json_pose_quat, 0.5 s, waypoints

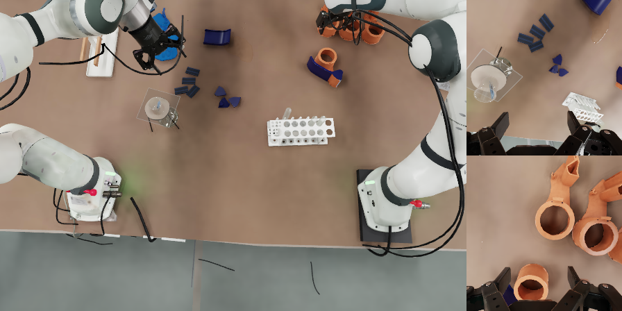R 597 -347 99, -6 0 -100, 22 -97 -1, 88. L 317 214 294, -21 -39 -90, 54 -81 22, 88. Camera -185 8 1154, 25 1 -97, 3 -100 -1
{"right": {"position": [0.597, -0.347, 0.099], "rotation": [0.001, -0.993, -0.112, 0.029], "gripper": 0.088}, "left": {"position": [0.317, 0.214, 0.294], "rotation": [0.164, 0.938, 0.261, -0.159], "gripper": 0.088}}

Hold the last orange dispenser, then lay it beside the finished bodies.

{"right": {"position": [0.564, -0.345, 0.096], "rotation": [-0.005, -0.982, 0.190, 0.021]}, "left": {"position": [0.363, 0.163, 0.310], "rotation": [0.205, 0.942, 0.256, -0.073]}}
